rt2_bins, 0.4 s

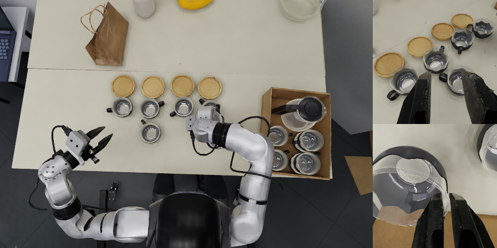R 278 -94 96, -2 -31 -95, 100 3 -3, 4. L 232 251 213, 69 -58 -44, -64 -77 1, 26. Camera 142 1 896, 18 2 -98, 3 -100 -1

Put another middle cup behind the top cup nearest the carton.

0 129 139 114 128 127 129 255 128 128 128 128 128 128 172
